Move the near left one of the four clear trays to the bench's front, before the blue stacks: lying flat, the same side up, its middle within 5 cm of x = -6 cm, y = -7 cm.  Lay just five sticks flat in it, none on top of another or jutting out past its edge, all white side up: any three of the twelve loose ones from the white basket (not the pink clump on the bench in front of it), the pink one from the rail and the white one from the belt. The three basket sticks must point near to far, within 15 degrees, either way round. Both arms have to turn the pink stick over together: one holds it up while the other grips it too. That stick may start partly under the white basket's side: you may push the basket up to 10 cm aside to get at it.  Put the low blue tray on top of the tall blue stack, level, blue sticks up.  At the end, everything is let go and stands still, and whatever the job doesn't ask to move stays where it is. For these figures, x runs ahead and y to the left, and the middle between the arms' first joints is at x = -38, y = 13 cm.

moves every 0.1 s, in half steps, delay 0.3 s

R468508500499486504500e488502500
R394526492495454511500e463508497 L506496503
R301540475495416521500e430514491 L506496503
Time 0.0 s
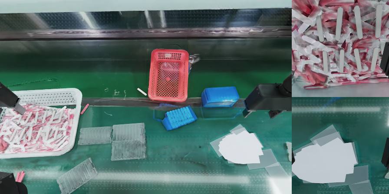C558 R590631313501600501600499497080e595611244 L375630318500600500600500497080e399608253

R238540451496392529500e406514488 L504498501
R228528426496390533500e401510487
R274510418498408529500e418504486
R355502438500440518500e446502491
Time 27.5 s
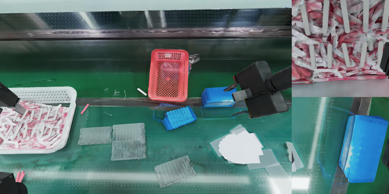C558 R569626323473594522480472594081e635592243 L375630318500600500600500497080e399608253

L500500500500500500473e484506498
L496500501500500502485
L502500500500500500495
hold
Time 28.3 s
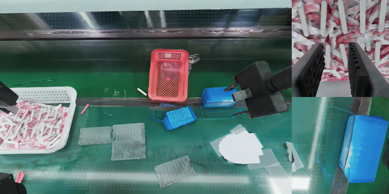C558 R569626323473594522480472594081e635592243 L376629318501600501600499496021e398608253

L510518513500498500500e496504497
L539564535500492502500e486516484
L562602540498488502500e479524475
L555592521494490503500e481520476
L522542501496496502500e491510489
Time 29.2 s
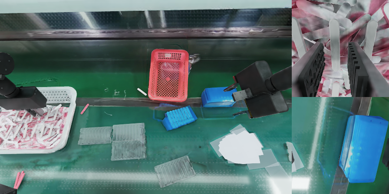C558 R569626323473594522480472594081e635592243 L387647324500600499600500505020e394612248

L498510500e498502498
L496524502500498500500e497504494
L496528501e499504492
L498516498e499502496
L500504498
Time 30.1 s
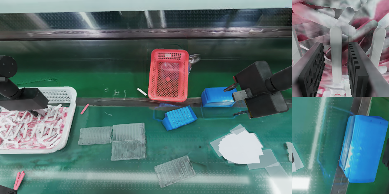C558 R569626323473594522480472594081e635592243 L386650325500600500600500505020e394613248

L500500500500500500480
L500500500500500500494
L500500500500500500494
L500500500500500500494
L502488502
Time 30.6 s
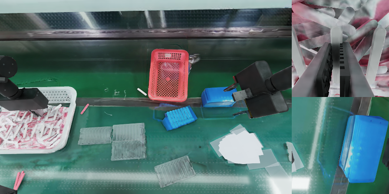C558 R569626323473594522480472594081e635592243 L386650325500600500600500505007e394613248

L502476502
L504476503e474498514
L502486504e473500508
L492496501
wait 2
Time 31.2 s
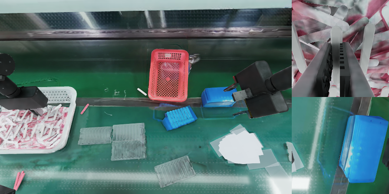C558 R569626323473594522480472594081e635592243 L387647325500600499600500506007e392612249

hold
L524490497501502496494e500500500
L579466484502506488494e499504496
L636442458503512479494e501508490
L656434429503518477494e500512486
L640440413499522480494e500512484
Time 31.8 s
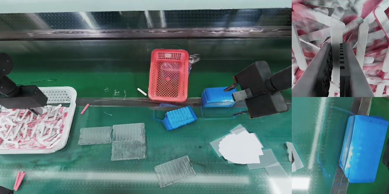C558 R569626323473594522480472594081e635592243 L391644325502600500600498505007e391613249

L590462432498518488494e501508490
L535486471499508496494e501504496
L505498493
hold
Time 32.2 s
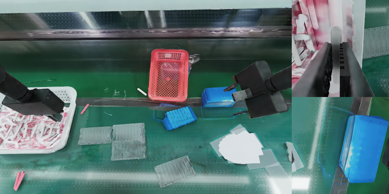C558 R569626323473594522480472594081e635592243 L420632311517598500598483493007e391614247

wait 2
L514502500e502500500
L555508503502502498494e512498502
L607514500501504496494e525494505
L654520488499506494494e537490507
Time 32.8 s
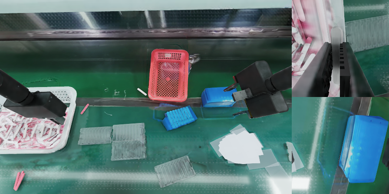C558 R569626323473594522480472594081e635592243 L423631308518598499598482491007e391615246

L690526469499508492494e547488508
L709528449499508492494e553484507
L708530427499506494494e557482507
L704532407499506494494e559480504
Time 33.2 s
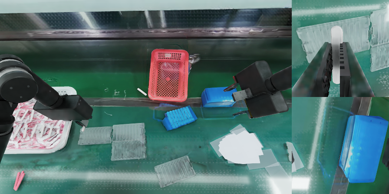C558 R569626323473594522480472594081e635592243 L447635307521598499597479489007e396613248

L686532395497506494494e559480502
L656530395497506494494e553480501
L623528403e544482500
L587522424e534486500
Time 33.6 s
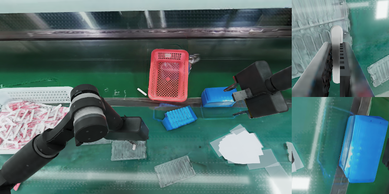C558 R569626323473594522480472594081e635592243 L490642291527596497595473487007e407610249

L551512455500502498494e522490499
L518504484e506498499
L501502496
hold
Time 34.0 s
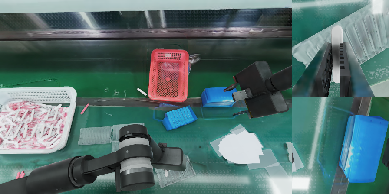C558 R569626323473594522480472594081e635592243 L514648274529596496595470486007e416607249

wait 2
L504508499e502498502
L512524498e502496504
L512528498e502496504
L506516497e501494508
